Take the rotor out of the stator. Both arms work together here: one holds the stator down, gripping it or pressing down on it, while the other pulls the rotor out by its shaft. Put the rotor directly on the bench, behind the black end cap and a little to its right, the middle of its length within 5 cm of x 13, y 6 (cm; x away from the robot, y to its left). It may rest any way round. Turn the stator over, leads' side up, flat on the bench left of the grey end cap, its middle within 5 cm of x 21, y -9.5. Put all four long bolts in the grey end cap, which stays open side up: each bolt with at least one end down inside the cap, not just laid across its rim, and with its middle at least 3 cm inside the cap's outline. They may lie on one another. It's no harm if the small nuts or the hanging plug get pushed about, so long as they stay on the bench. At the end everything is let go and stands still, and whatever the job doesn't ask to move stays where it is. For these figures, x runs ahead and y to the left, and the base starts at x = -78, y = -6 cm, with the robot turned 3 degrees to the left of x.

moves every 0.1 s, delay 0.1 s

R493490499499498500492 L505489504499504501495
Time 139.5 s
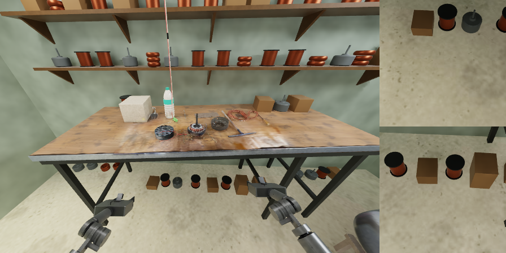C531 R602675370501565576600499500082e607639253 L404691355500567574600500499083e398642238 E500530

R484483497497496500492 L512478509499507501494
R477472496496494499488 L516467513499511502491
R471464495495493499490e518489524 L519459514498514503493
R471462495495493499487e522486529 L519455513499515503491
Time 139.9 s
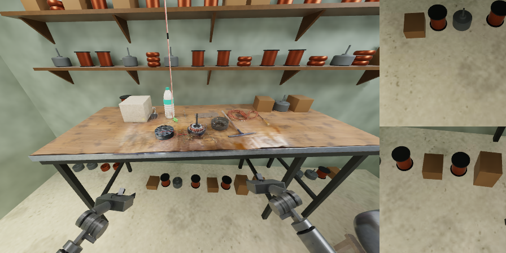C531 R595665368497568573600498506069e608638257 L409680357508570571599503486074e392640244 E500530

R472462495496492497490 L519454512499515503493
R473461493496493498488 L518454509499514503491
R472462492495492499491e506481535 L518454508499515503493
R472461492496492500500e509477538 L517454505498515504500
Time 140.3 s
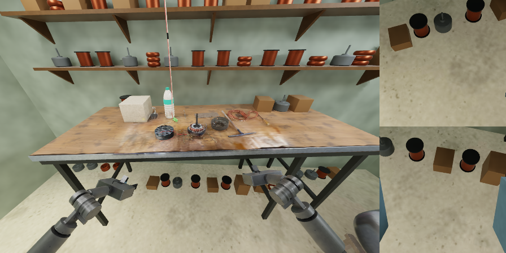C531 R583648365491574567598496517053e612631271 L416661361520572566593507464063e381634260 E500530

R475461491496493498500 L516454503498515504500
R475460490495493498500 L515452502499515504500
R473461488495492499500e492471537 L515453499498515503500
R473461489496492499500e494468535 L513452497498516503500
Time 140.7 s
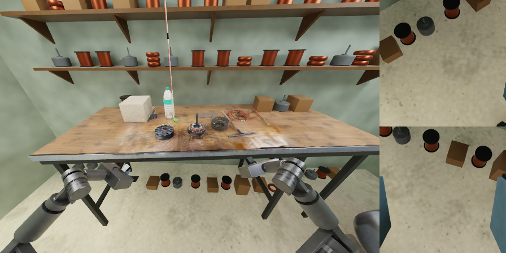C531 R572631361486579560596495528051e610621286 L423642361530576557581511443062e374623276 E500530

R475461488496492498500 L512451495499516504500
R476460486496493499500 L510452493499515504500
R475459486496493499500 L509453491498515504500
R474460485496492499500 L507452490498515504500
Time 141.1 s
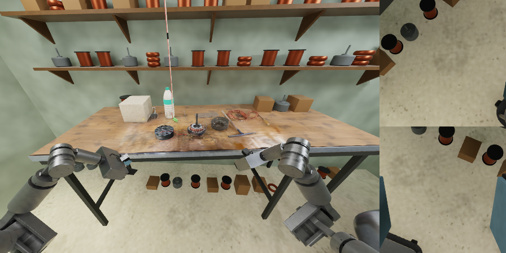C531 R562614355483583553592494539051e604607300 L429622357539580545564512424062e369608291 E500530

R475460484496492499500 L506453488498515503500
R476460483495492499500 L504453486498515503500
R476459482495492499500 L504453485498515503500
R478464480499493499500 L503454484498514504500
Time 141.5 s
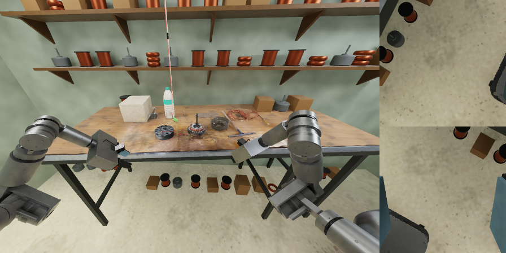C531 R554595349480586547588495548051e591592308 L431602350544584532543512410062e368590301 E500530

R477480482495494501500 L501473492500507502500
R485478487498495500500e488476496 L501471490499508502500
R490481490497496499500 L501480490498506502500
R487478487497495499500 L499472490499507502500
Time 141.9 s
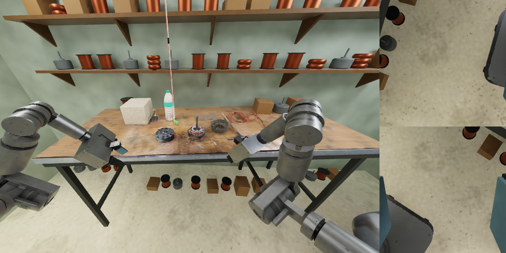C530 R545591344477587543584496554051e570589307 L429596347544586524528512405062e365582307 E500530

R491481490496496499500 L499479491498506502500
R490478488498496499500 L499472489499507501500
R491480490497496498500 L499480490499506501500
R489478487498495499500 L498472489499507502500
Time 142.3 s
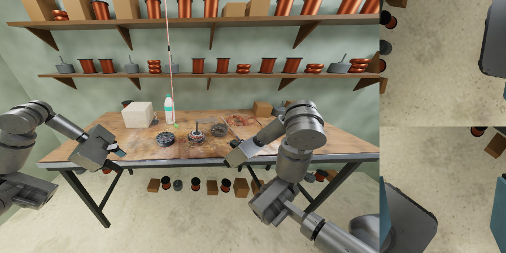C530 R538591338476589538581497558051e568588306 L426595342545588518517512402062e362580305 E500530

R491481489496497499500 L499480489498506502500
R489478487498495500500 L498472489499508502500
R491480489497496499500 L498480490498506502500
R493480491495497497500 L498480493499504501500
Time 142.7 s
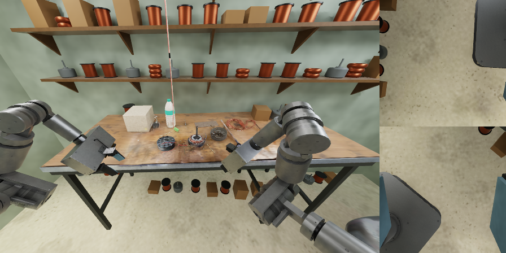C530 R536591333474591534578499563051e569586305 L427595336544589512506510401062e363578304 E500530

R491479487497496499500 L496476487498507502500
R494485491497497499500 L498483493499504501500
R498494498 L500494499e504496501
Le504501501
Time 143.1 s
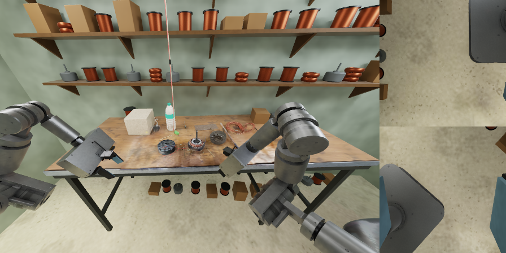C531 R530596326474592529575500566051e566590302 L422599329543590508500510400062e359582299 E500530

R499500498
R499500498
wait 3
B505500500
B510500500
B515500499
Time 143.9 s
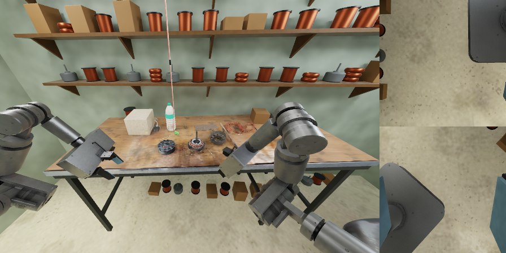C531 R530597326474592529575500567051e566590303 L422600329543590508500509400062e360583299 E500530

B518500499
B519500499
B519500499
B519500500
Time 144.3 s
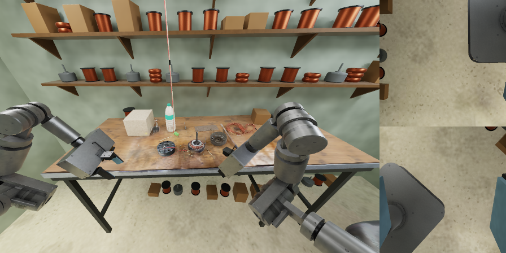C530 R534596330475592529575500566051e570588306 L427599333543590508499509400062e365582304 E500530

B519501500
B519501500
B519501499
B519501499
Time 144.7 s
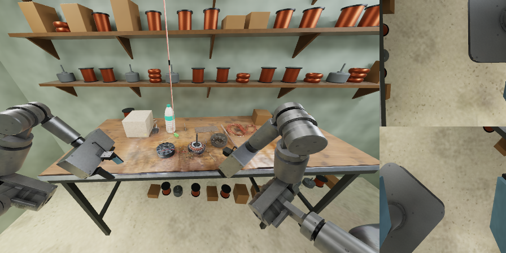C530 R535595326475592529575500566051e571588302 L428598329543590508499509400062e365581300 E500530

B519501499
B519501499
B519501499
B519501499
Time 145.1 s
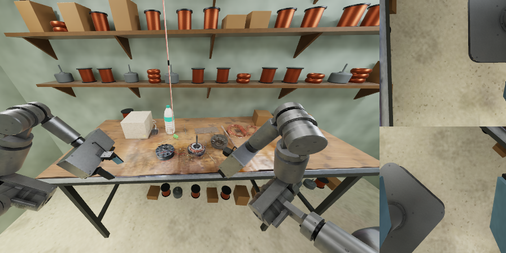C530 R528592331475592529575500566051e564585307 L421596334543590508499509400062e358579305 E500530

B519501499
B519501499
B519501499
B519501499
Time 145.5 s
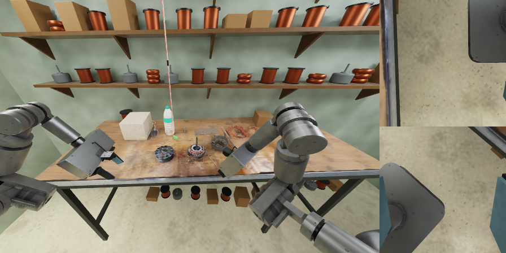C531 R533596330474592529575500566051e569589306 L425599333543590508499509400062e363582303 E500530

B519501499
B519501499
B519501499
B519501499
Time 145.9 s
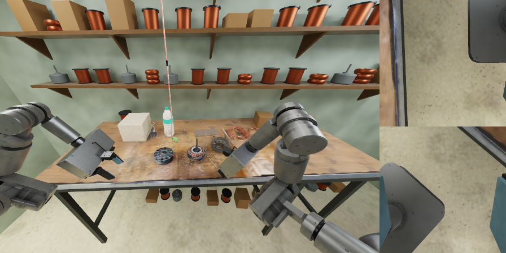C530 R538597334474592529575500567051e574590310 L431600336543590508500509400062e369583306 E500530

B519502499
B519502499
B519502499
B519501499
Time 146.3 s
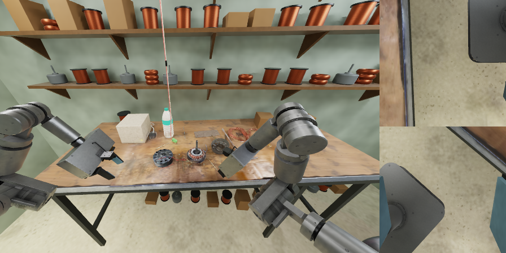C530 R535598329475592529575500566051e571591305 L428601332543590508499509400062e366584303 E500530

B519501500
B519501500
B519501499
B519501499
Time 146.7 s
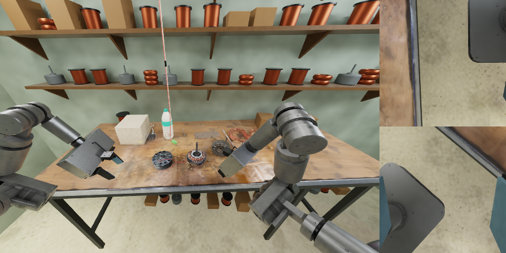C530 R533594331475592529575500566051e569587307 L426597335543590508498509400062e363580306 E500530

B519501499
B519501499
B519501499
B519501499
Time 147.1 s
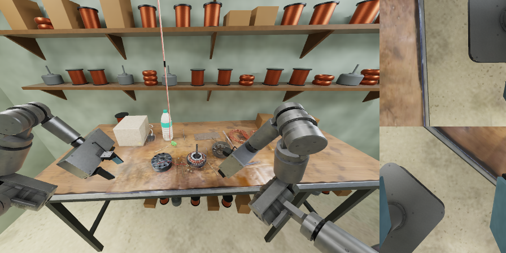C531 R533591332474592529575500566051e569584308 L425594335543590508499509400062e363578305 E500530

B519501499
B519501499
B519501499
B519501499
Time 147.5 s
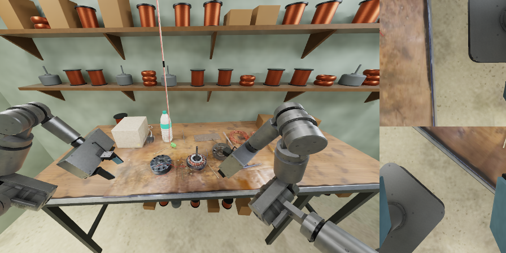C530 R533595331474592529574500567051e569588308 L426598333543590508500509400062e364581303 E500530

B519501499
B519501499
B519501499
B519501499
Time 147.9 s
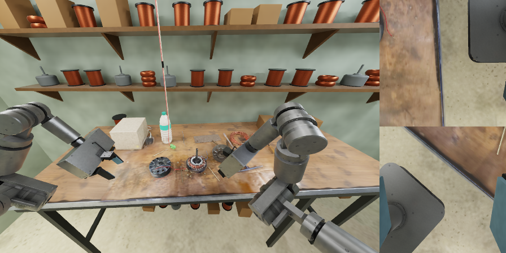C531 R532596331474592529575500566051e568589307 L425599333543590508499509400062e362582304 E500530

B519501499
B519501500
B519501500
B519501499
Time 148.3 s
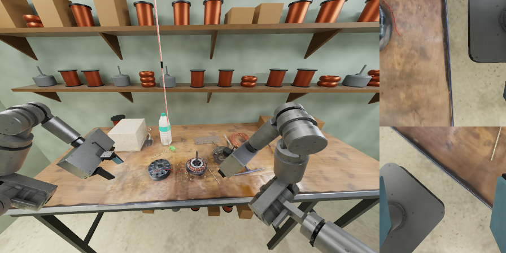C531 R531594331475592529575500566051e567587307 L424597335543590508499509400062e361580305 E500530

B519501499
B519501499
B519501499
B519501499
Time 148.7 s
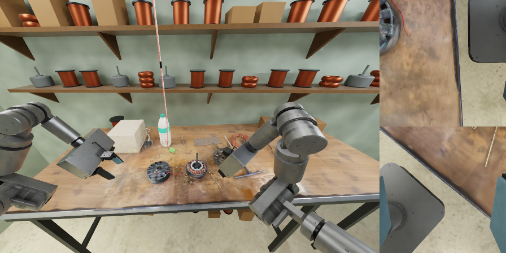C531 R532598330474592529575500567051e568591306 L425601332543590508500509400062e363584302 E500530

B519501499
B519501499
B519501499
B519501499
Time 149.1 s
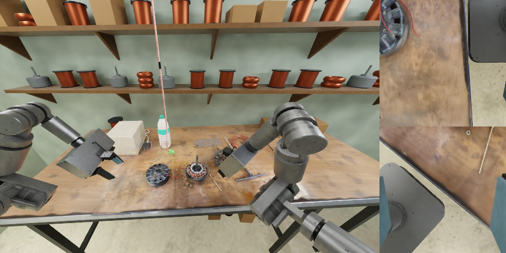C531 R533597330475592529575500566051e569589306 L426600333543590508499509400062e364583303 E500530

B519501499
B519501499
B519501499
B519501499
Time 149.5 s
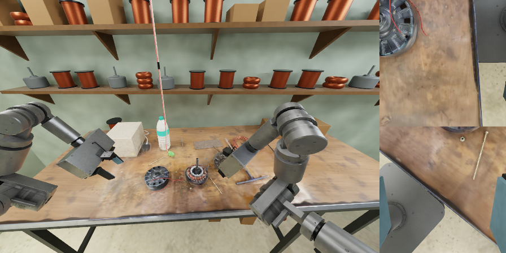C530 R532594334474592528574500567051e568587311 L425598336543590509501509400062e363581306 E500530

B519501499
B519501500
B519501499
B519501499
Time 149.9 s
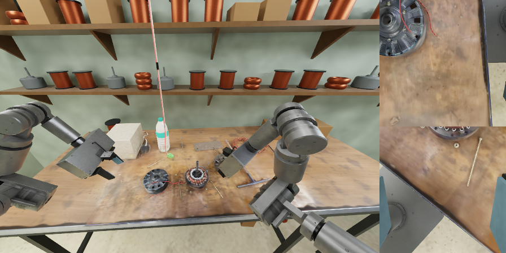C531 R532594331474592529575500566051e568587307 L425597333543590508499509400062e363580304 E500530

B519501499
B519501499
B519501499
B519501499
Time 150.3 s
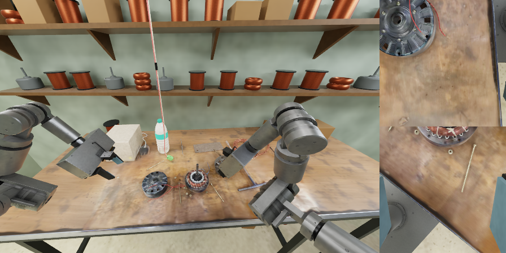C530 R535597334475592529576500565051e571590310 L428601338543590508498509400062e365584309 E500530

B519501499
B519501499
B519501499
B519501499
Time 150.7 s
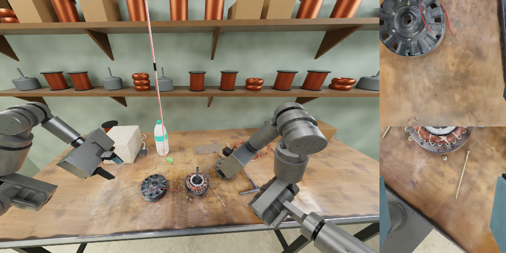C530 R534597333475592529575500566051e570590309 L427600336543590508499509400062e365583307 E500530

B519501500
B519501499
B519501499
B519501499
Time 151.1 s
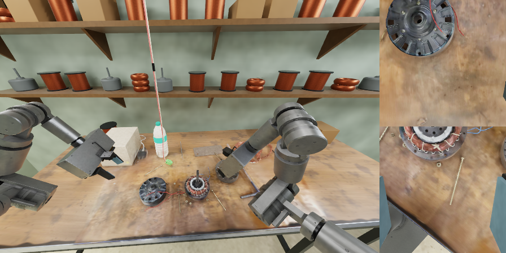C530 R536590329475592529575500566051e571583305 L429593333543590508499509400062e366576304 E500530

B519501499
B519501499
B519501499
B519501499
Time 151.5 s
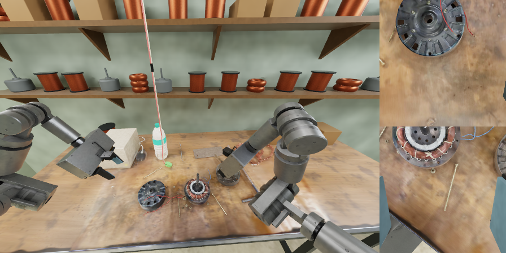C530 R534597330474592529575500566051e570590306 L427600333543590508499509400062e365583304 E500530

B519501499
B519501499
B519500500
B519500499
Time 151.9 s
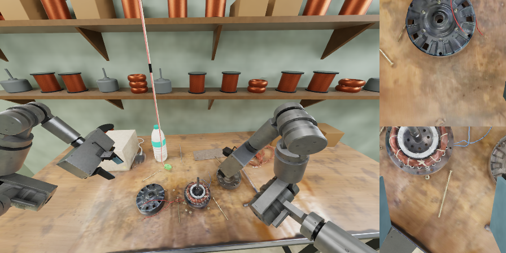C531 R532598328474592529574500567051e568591305 L424601330543590509501509400062e362584300 E500530

B519500499
B519500499
B519500499
B519500499
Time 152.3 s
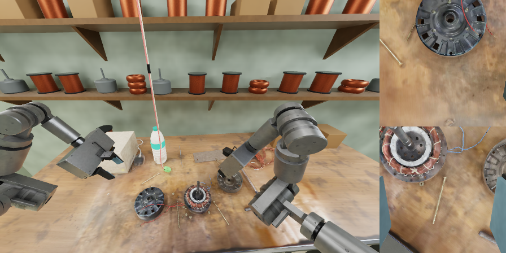C531 R535595331474592528574500567051e571588308 L427599332543590509501509400062e366582302 E500530

B519500499
B519500499
B519500499
B519500499
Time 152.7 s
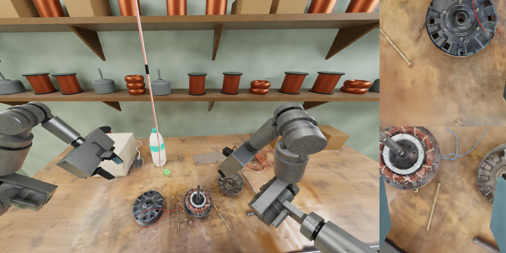C530 R530594328474592529575500567051e566586304 L423597330543590508500509400062e361580301 E500530

B519500499
B519500499
B519500499
B519500499
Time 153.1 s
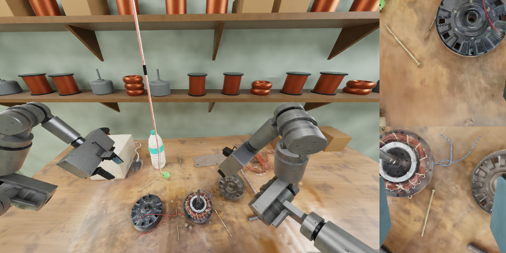C530 R534598334474592528574500567051e570591310 L426601335543590509501509400062e365584305 E500530

B514499500
B509499500
hold
hold
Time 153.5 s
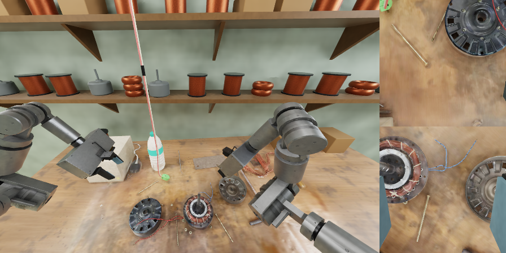C530 R532596330474592529575500567051e568589306 L425599333543590508500509400062e363582303 E500531

hold
hold
E500622
E500622
E500577
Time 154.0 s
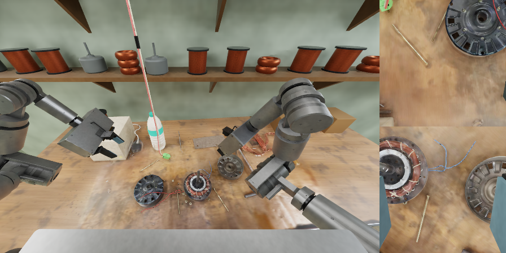C539 R531593329474592529574500567051e567585305 L424596331543590508500509400062e361579301 E500541

E500520
hold
hold
L503501500e501501500
